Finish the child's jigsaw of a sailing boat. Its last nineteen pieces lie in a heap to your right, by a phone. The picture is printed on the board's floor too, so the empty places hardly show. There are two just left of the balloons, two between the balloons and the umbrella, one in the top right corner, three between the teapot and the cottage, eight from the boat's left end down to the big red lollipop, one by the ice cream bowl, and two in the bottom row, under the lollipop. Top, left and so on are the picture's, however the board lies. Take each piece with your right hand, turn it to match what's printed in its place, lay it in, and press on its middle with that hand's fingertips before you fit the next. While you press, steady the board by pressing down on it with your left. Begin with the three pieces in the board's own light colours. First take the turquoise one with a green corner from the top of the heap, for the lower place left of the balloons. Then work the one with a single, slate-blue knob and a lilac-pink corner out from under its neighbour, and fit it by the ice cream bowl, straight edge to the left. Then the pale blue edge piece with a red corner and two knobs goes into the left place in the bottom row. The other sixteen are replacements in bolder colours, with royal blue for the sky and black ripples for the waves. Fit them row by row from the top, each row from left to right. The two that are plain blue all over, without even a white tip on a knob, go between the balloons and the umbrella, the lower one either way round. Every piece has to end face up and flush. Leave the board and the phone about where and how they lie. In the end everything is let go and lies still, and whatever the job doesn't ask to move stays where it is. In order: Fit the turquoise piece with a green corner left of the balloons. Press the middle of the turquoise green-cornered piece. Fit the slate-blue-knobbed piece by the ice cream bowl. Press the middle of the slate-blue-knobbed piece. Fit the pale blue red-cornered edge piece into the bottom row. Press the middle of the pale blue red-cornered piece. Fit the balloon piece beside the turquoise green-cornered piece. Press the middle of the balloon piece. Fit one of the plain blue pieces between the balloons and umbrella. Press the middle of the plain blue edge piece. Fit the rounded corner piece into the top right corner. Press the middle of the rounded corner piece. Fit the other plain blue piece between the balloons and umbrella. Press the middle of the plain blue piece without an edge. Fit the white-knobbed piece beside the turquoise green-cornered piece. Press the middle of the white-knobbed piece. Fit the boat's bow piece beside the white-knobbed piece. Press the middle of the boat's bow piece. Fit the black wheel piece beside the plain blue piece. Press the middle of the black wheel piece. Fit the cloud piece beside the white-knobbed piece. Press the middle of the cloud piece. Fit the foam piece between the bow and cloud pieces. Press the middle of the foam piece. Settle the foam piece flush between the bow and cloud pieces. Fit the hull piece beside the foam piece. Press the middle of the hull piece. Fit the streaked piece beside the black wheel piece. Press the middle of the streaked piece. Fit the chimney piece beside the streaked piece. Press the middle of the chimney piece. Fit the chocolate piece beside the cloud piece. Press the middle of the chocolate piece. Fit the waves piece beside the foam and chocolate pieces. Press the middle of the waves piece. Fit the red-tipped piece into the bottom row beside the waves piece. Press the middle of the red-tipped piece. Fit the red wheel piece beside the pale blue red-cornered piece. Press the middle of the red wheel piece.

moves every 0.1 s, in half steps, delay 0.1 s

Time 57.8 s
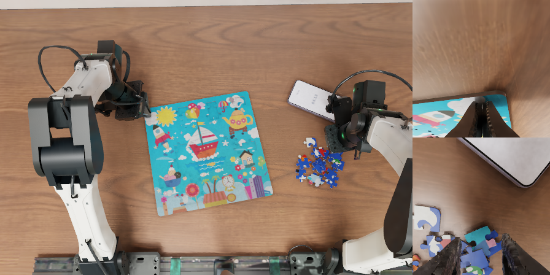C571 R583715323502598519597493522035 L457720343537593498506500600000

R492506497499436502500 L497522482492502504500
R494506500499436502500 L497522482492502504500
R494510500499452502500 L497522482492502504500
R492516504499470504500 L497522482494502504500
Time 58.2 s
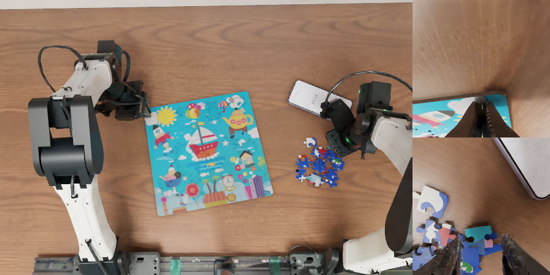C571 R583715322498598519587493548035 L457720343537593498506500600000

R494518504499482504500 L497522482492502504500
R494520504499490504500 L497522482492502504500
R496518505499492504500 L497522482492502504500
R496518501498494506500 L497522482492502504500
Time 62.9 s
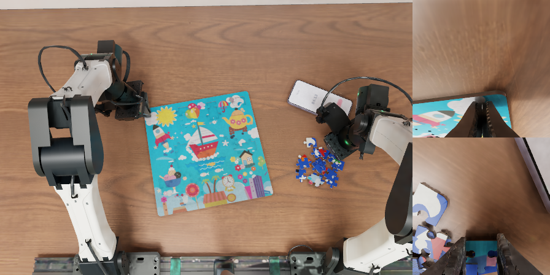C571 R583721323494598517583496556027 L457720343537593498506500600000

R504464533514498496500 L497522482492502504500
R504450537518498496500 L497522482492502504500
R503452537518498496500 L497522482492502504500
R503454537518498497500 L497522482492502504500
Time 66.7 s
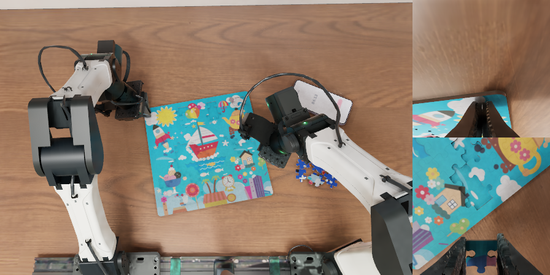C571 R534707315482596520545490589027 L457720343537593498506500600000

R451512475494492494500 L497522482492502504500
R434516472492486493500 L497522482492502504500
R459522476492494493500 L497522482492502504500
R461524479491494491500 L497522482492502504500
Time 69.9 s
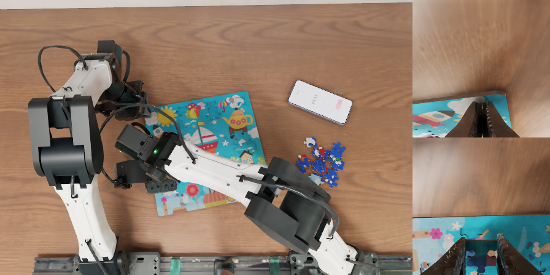C571 R466712296476597503482492598027 L457720343537593498506500600000

R513548492495498490500 L497522482492502504500
R515546492495498490500 L497522482492502504500
R516546490493500489500 L497522482492502504500
R516544490493500489500 L497522482492502504500
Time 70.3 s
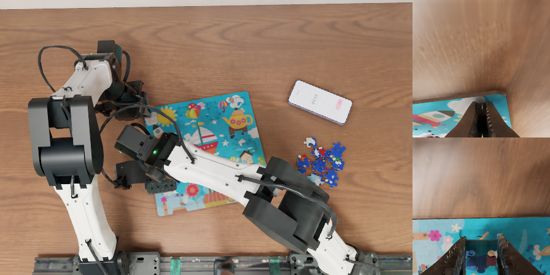C571 R465712296476597503481492598027 L457720343537593498506500600000

R516544490493500489500 L497522482492502504500
R516544490493500489500 L497522482492502504500
R515536492495500490500 L497522482492502504500
R510522495498500493500 L497522482492502504500
R508510496 L497522482492502504500
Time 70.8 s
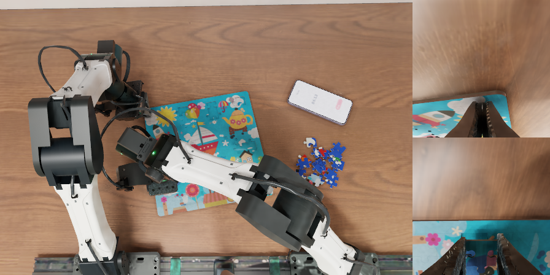C571 R466717296479598501481495598027 L457720343537593498506500600000

R508506496 L497522482492502504500
R507506498 L497522482492502504500
R509506499 L497522482492502504500
R509506499 L497522482492502504500
R507506498 L497522482492502504500
R506504500 L497522482492502504500
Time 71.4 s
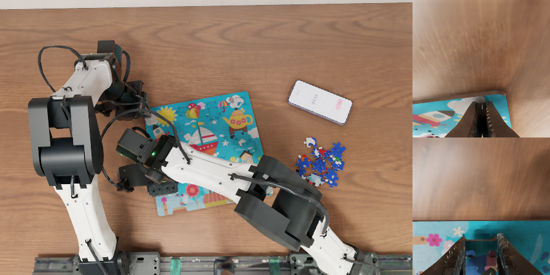C571 R467717295480598501480495598027 L457720343537593498506500600000

R504502501 L497522482492502504500
L497522482492502504500
L497522482492502504500
L497522482492502504500
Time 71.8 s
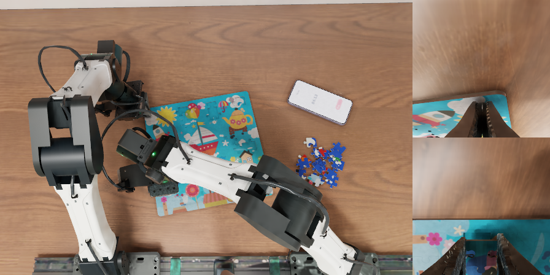C571 R467717295481598501480495598027 L457720343537593498506500600000

R501504498 L497522482492502504500
R501508496 L497522482492502504500
R499510496 L497522482492502504500
R497510497501498503500 L497522482492502504500
R494506498 L497522482492502504500
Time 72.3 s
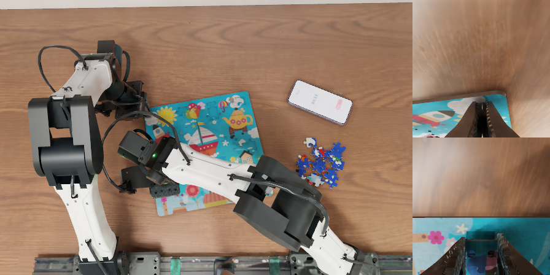C571 R468719294482598500480496598027 L457720343537593498506500600000

R494504498 L497522482492502504500
R494500500 L497522482492502504500
R491498501 L497522482492502504500
R491496503 L497522482492502504500
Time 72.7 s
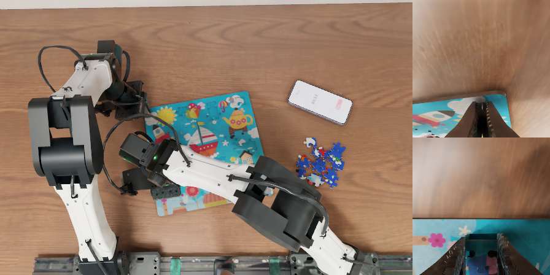C571 R469720294482598500480496598027 L457720343537593498506500600000

R491494503 L497522482492502504500
R491494503 L497522482492502504500
R491494503 L497522482492502504500
R492496504 L497522482492502504500
R495496503 L497522482492502504500
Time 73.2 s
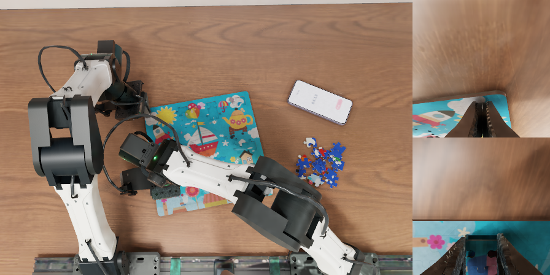C571 R468720294481598501480496598027 L457720343537593498506500600000

R496496501 L497522482492502504500
R497496501 L497522482492502504500
R497496501 L497522482492502504500
R497496501 L497522482492502504500
R497496501 L497522482492502504500
R497496501 L497522482492502504500
R497496501 L497522482492502504500
R497496501 L497522482492502504500
L497522482492502504500
L497522482492502504500
R497496501 L497522482492502504500
R497498501 L497522482492502504500
R497498501 L497522482492502504500
R497498501 L497522482492502504500
R497498501 L497522482492502504500
L497522482492502504500
R497498501 L497522482492502504500
R497498501 L497522482492502504500
L497522482492502504500
L497522482492502504500
L497522482492502504500
L497522482492502504500
L497522482492502504500
L497522482492502504500
L497522482492502504500
L497522482492502504500
L497522482492502504500
L497522482492502504500
L497522482492502504500
L497522482492502504500
L497522482492502504500
L497522482492502504500
R499498502 L497522482492502504500
L497522482492502504500
L497522482492502504500
L497522482492502504500
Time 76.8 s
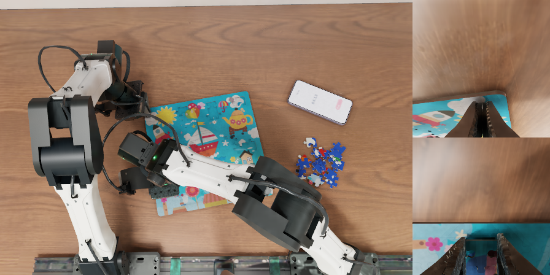C571 R467720294480598501480495598027 L457720343537593498506500600000

L497522482492502504500
L497522482492502504500
L497522482492502504500
L497522482492502504500
L497522482492502504500
L497522482492502504500
L497522482492502504500
L497522482492502504500
L497522482492502504500
L497522482492502504500
L497522482492502504500
L497522482492502504500
L497522482492502504500
R501502498 L497522482492502504500
L497522482492502504500
L497522482492502504500
L497522482492502504500
L497522482492502504500
L497522482492502504500
L497522482492502504500
L497522482492502504500
L497522482492502504500
L497522482492502504500
L497522482492502504500
L497522482492502504500
L497522482492502504500
L497522482492502504500
L497522482492502504500
L497522482492502504500
L497522482492502504500
L497522482492502504500
R500500500500500500514 L497522482492502504500
R500500500500500500509 L497522482492502504500
R500494500 L497522482492502504500
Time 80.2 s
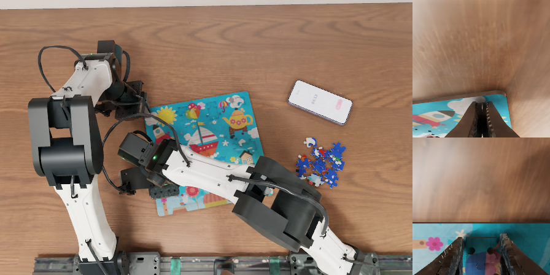C571 R467720294480598501479495598035 L457720343537593498506500600000

R502490501504500501500 L497522482492502504500
R506490502 L497522482492502504500
R510490501 L497522482492502504500
R514488503 L497522482492502504500
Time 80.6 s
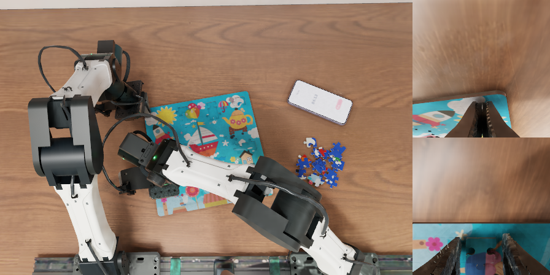C571 R467720294480598501479495598036 L457720343537593498506500600000

R514484503 L497522482492502504500
R509482503 L497522482492502504500
R508482503 L497522482492502504500
R506482502 L497522482492502504500
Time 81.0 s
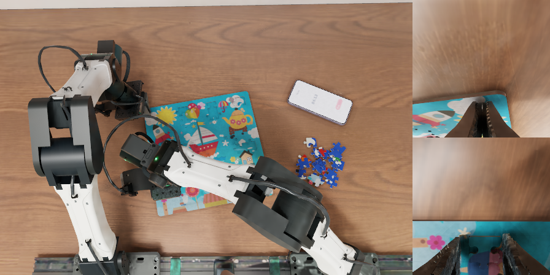C571 R468720294481598501479495598036 L457720343537593498506500600000

R506482502 L497522482492502504500
R506482502 L497522482492502504500
R503482503 L497522482492502504500
R499482504 L497522482492502504500
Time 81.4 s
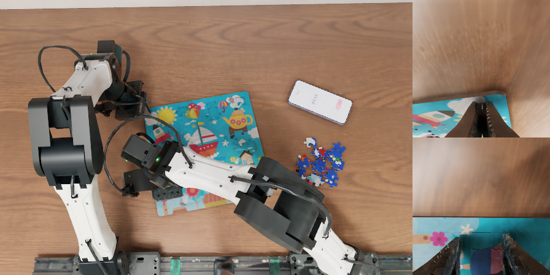C571 R469720293481598501479495598036 L457720343537593498506500600000

R498488506 L497522482492502504500
R499496504 L497522482492502504500
L497522482492502504500
L497522482492502504500
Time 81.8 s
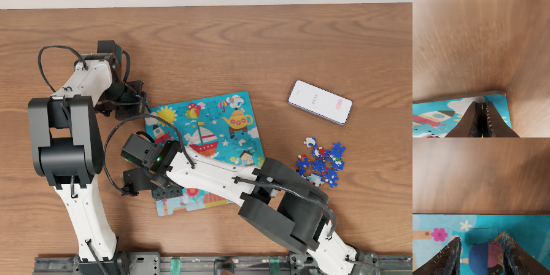C571 R469718294480598502479493598036 L457720343537593498506500600000

L497522482492502504500
L497522482492502504500
R500502500500500500464 L497522482492502504500
R500504500500500500464 L497522482492502504500
R500508500499500497489 L497522482492502504500
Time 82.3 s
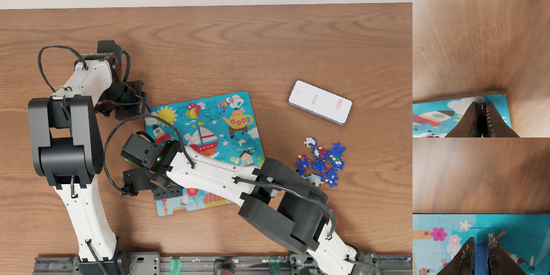C571 R469718294480598503479493597006 L457720343537593498506500600000

R503510499 L497522482492502504500
R503512499 L497522482492502504500
R505516497 L497522482492502504500
R508522496497500495500 L497522482492502504500
R510526495496500492500 L497522482492502504500
R513532494496500492500 L497522482492502504500
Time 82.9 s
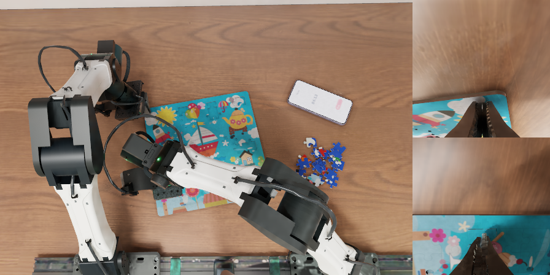C571 R469718294480598503479493597000 L457720343537593498506500600000

R513536494495500490500 L497522482492502504500
R515538494495500490500 L497522482492502504500
R513542492495500490500 L497522482492502504500
R515546492493500489500 L497522482492502504500
R515544492493500489500 L497522482492502504500
R515544492493500489500 L497522482492502504500
R513540492495500490500 L497522482492502504500
R513540492495500490500 L497522482492502504500
R513540492495500490500 L497522482492502504500
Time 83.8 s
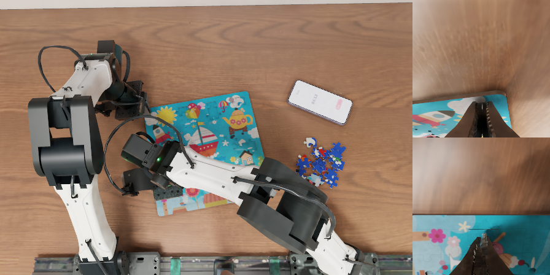C571 R469719294480598502479493598000 L457720343537593498506500600000

R511532493494500492500 L497522482492502504500
R510526495496500492500 L497522482492502504500
R510524495496500492500 L497522482492502504500
R508524494496500494500 L497522482492502504500
R508524496496500494500 L497522482492502504500
R510524495496500494500 L497522482492502504500
R508524494496500494500 L497522482492502504500
R510524495496500494500 L497522482492502504500
R510524495496500494500 L497522482492502504500
R510524495496500494500 L497522482492502504500
R510524495496500494500 L497522482492502504500
R503508499499500497500 L497522482492502504500
R497492501501500503500 L497522482492502504500
R492476504503500505500 L497522482492502504500
R490460505506500508500 L497522482492502504500
R487450506505500510500 L497522482492502504500
R485442508506500513500 L497522482492502504500
R496438507506516513540 L497522482492502504500
R508434509507532511540 L497522482492502504500
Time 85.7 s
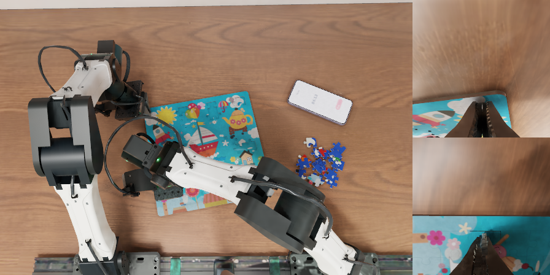C571 R469720294481598502479494598009 L457720343537593498506500600000

R527432509507546511525 L497522482492502504500
R537432510507554511500 L497522482492502504500
R545434511507558511500 L497522482492502504500
R546438515507560511500 L497522482492502504500
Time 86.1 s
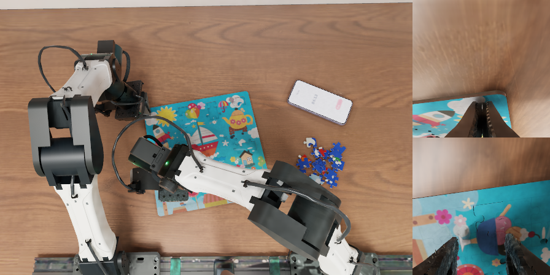C571 R476717293483598506497493600041 L457720343537593498506500600000

R549442518506562513500 L497522482492502504500
R550446521506564513500 L497522482492502504500
R553448520507564511500 L497522482492502504500
R551450519507562511500 L497522482492502504500
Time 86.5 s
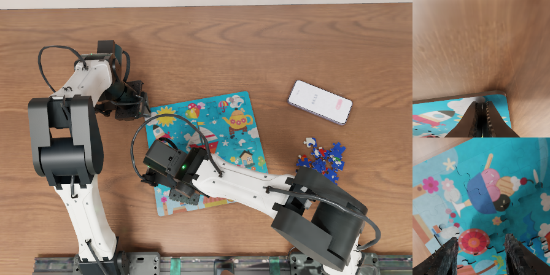C571 R486714293487599511525492597041 L457720343537593498506500600000

R553452518507562511500 L497522482492502504500
R556454516507562511500 L497522482492502504500
R556456514507562511500 L497522482492502504500
R559458513507562511500 L497522482492502504500
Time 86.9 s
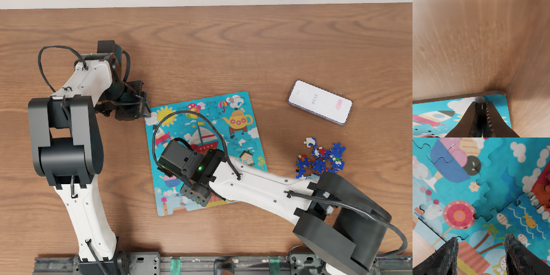C571 R495712294491598515551491586041 L457720343537593498506500600000

R561462514506562508500 L497522482492502504500
R561464514506562508500 L497522482492502504500
R559466513508562509500 L497522482492502504500
R561466512508562509500 L497522482492502504500
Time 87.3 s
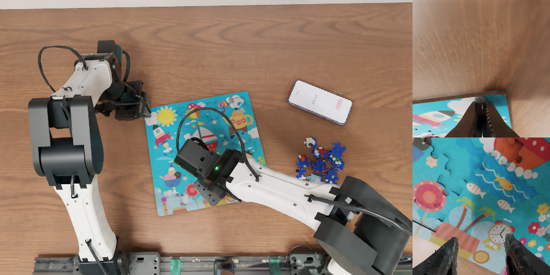C571 R506711294496598517573491568041 L457720343537593498506500600000

R561466514508562509500 L497522482492502504500
R561468514508562509500 L497522482492502504500
R561472514509562509500 L497522482492502504500
R561474512510562508500 L497522482492502504500
